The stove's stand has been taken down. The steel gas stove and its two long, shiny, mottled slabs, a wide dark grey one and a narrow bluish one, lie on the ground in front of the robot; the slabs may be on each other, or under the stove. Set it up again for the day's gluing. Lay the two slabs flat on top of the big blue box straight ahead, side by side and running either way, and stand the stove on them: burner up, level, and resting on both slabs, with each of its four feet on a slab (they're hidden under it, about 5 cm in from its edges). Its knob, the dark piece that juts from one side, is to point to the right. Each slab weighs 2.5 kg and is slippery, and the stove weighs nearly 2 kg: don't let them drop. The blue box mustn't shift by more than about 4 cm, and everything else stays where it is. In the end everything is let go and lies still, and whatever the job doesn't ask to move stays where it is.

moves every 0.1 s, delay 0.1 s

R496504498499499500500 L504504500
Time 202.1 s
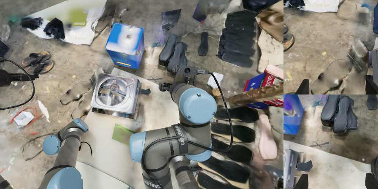C576 R530640292505589546599502487087 L346640309504589546600500491087

R492508497498497500500 L509508500
R492508497499497500500 L508507500
R492508497499497500500 L508507501499500500500
R491508496499497500500 L508508501
R488511495498496500500 L512511501498501500500
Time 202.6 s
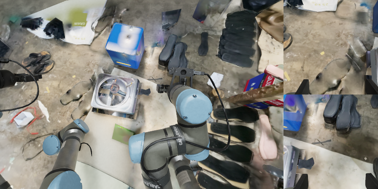C576 R527643291503590544600501491087 L350644310504589545600500491087

R488511495498496500500 L511511500
R488512496497496500500 L512511501
R492508497498497500500 L508509501
R491509496498497500500 L509508501
R490510496498496500500 L509509500499501500500
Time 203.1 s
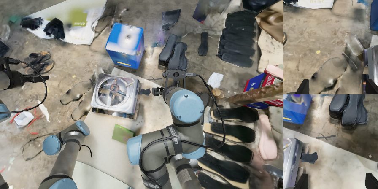C576 R522648289501591542600501496087 L355648310504590544600500490087

R488511495498495500500 L512511500
R489511495498496500500 L512511500
R488511495498496500500 L512511501499500500500
R488512495498496500500 L512511501
R488511495498496500500 L511511501498500501500
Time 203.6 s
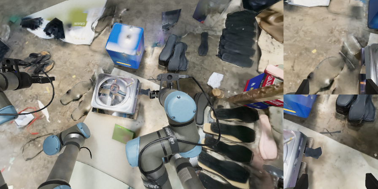C576 R517653287498592539600501503087 L360653310505590542599500489087

R490510496498496500500 L510510501
R490509496498496500500 L510510501
R490510496498496500500 L510510501499501500500
R488511495498496500500 L511511500
R488512495498496500500 L511511501
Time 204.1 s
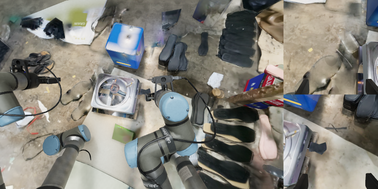C576 R512657286496593536600501509087 L365657310504591541599501488087

R488512495498496500500 L512512501
R489512495498496500500 L512512501499500500500
R489511496498496500500 L512511500
R489510496498496500500 L510510500498501500500
R489509496498496500500 L510510501
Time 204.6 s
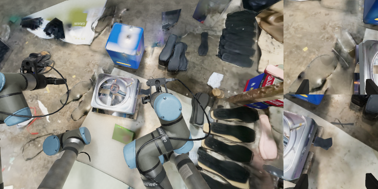C576 R507663283494594532599501515087 L371662310504592540599500488087

R489510496498496499500 L511511501
R489511495498496499500 L512511501
R488512495498496499500 L512511501499500500500
R489511495498496500500 L511511501
R488511495498496500500 L511512501498501500500
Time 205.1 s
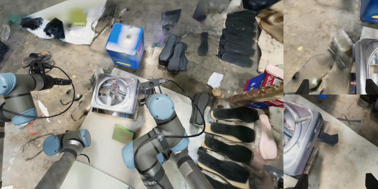C576 R502668281493596529598501521087 L376666311505592538599500487087

R489511496498496500500 L511512500
R489510496498496499500 L511511501
R489510496498496499500 L511510500
R489511495498496499500 L511510501499500500500
R489512495498496499500 L511511500
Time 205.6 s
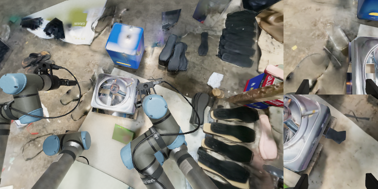C576 R497672279492596525596500527087 L381671311505593537599500486087

R489511496498496500500 L512512501498501501500
R488511496498496500500 L512512501
R488512496498496500500 L512511501
R488512495498495499500 L511510501
R489510496498496499500 L510510500
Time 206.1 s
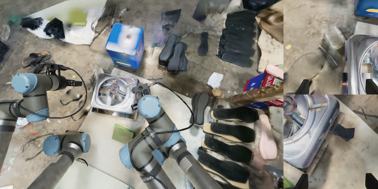C576 R492678277492597522594501533087 L386676311505593535599500485087

R489510496498496499500 L510511501499500500500
R489511496498496499500 L511511500
R489512495498496499500 L512512501498501500500
R489511496498496499500 L512512500
R489511496498496500500 L511512501
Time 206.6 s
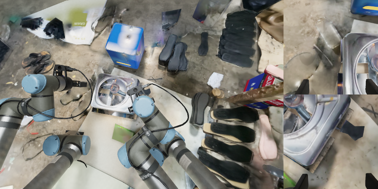C576 R487682275492598518592500539087 L392681311505594533599500484087

R488512496498496500500 L511511501
R488512495498496499500 L511511501499500500500
R489511496498496499500 L511510500
R491511496499497499500 L510511500
R491512497499497499500 L509512501499501500500
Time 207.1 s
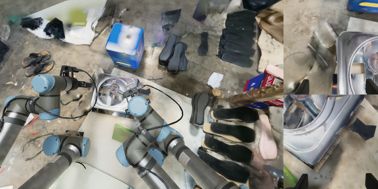C576 R482687274492599515589500545087 L397685312505594533599500484087

R490513496499497499500 L509513501
R491513497498496499500 L509513501
R491513496498496499500 L510513500
R491513496498496499500 L510514500499500501500
R491513496499497499500 L509513500
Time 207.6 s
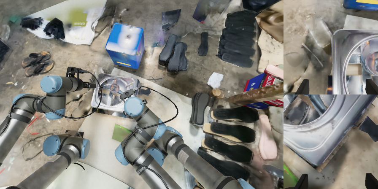C576 R478693272493599513587500549087 L400691312506595532599500483087

R492512497499497500500 L508512500
R493511497 L507510501
R494510498499498500500 L506510500499500500500
R494510498499498499500 L505509500
R495509498 L504509500
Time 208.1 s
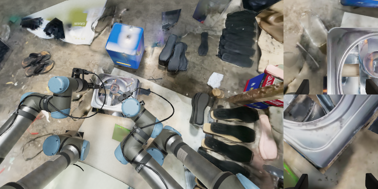C576 R475698271493599511585500552087 L404696312505595531599500483087

R495508498499498499500 L505508500
R496507499 L504507500
R496506499 L503506500
R497506498500499500500 L503506500499501500500
R497505499 L503506500
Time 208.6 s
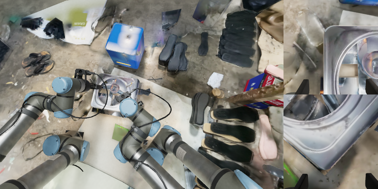C576 R473701270494599510584500554087 L406699312505595530599500483087

R498505499499498500500 L503505500
R498504499 L502504501
R498504499 L502504500
R498503500 L501503500
R498503500 L501503500
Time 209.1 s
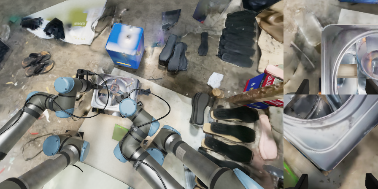C576 R472703270494599509583500556087 L407701312505595529598500482087

R499502499 L501503500
R499503499 L501503500
R499503499 L501503500
R498503499500499499500 L501503500
R498502499 L502503500
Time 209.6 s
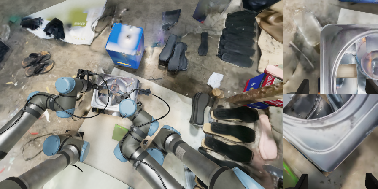C576 R472704269494599509583500556087 L407702312505595529598500482087

R498502500 L502503500
R499502500 L501503500
R498502500 L501503500
R499503499 L501503500
R499503500500499500500 L501503500
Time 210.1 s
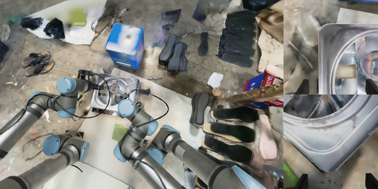C576 R471705269494599509583500556087 L408703312505595529598500482087

R499503500 L501503500
L501502500
hold
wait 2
R496504499 L496504499
R492507499 L492508499
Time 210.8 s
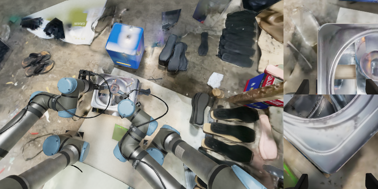C576 R471706269494599509582500557087 L408703312505595529598500482087

R492512499 L491512499
R494514499 L494513500
R495516499 L495515500
R495513500 L495514500
R497514500 L497514500
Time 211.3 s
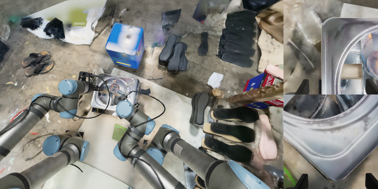C576 R468711269494599509582500557087 L405709312505595529598500482087

R500514500 L499515500
R501516500 L500516500
R500515501 L500515500
R500516501 L500515500
R500516500 L500516500
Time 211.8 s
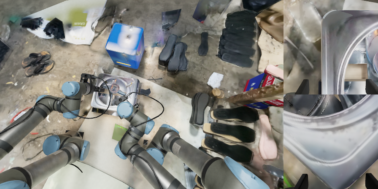C576 R467719269494599509582500557087 L405716312505595529598500483087

R501516500 L500517500
R501515500 L500515500
R500514501 L500514500
R500514500 L500514500
R500509500 L500506499499500500485
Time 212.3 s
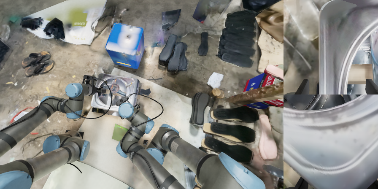C576 R467725269494599509582500557087 L405723312505595529598500483087

R501504500 L499497497499500500485
R500498501 L500492498500500500474
R500498501 L500494500501500500487
R500498501500500500494 L500497500500500500480
R500498501500500500494 L500497500500500500491
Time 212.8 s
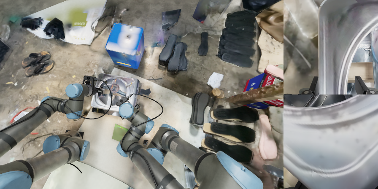C576 R467727269495599508582500557087 L405722311505596529598500482060

R500498501500500500494 L500497501500500500486
L500498501500500500495
L500498501500500500490
R500498500 L500498500500500500492
R500498500 L500496500500500500486
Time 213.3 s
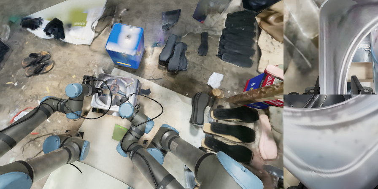C576 R467726269495600508582500557081 L405722311505596529598500483048

R500498500 L500494500500500500486
R500498500500500500492 L501493501501500500481
R500498499500500500492 L501492503501500499481
R500498500500500500487 L501494503501500499476
R502498499500500500491 L501495502501501499476
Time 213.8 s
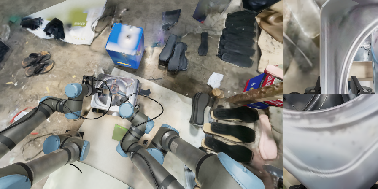C576 R467725268494599508582500557074 L404720311505596528599500483046

R501499500500500500489 L501497501501501500476
R503496497500500500490 L502497501
R502496499500500500489 L501498501
R500500500500500500490 L500500500
R500500500500500500493
